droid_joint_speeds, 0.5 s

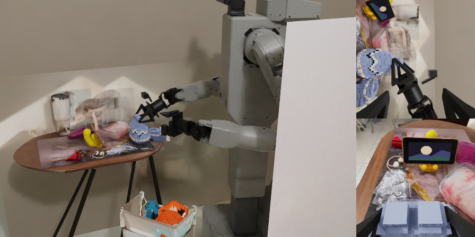R joints -3 -41 34 120 -48 -29 -30, 539 -126 135, 85 27 -45, 30 -95 0, 66. L joints -25 6 0 -125 104 41 -13, 431 76 197, 70 -72 0, 1 0 100, 62. Camera 563 1790 832, -11 -93 -34, -99 12 0

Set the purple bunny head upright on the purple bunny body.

[0.00, 0.00, 0.00, 0.00, 0.00, 0.00, 0.00, 0.37, 0.00, 0.00, 0.00, 0.00, 0.00, 0.00, 0.00, 0.29]
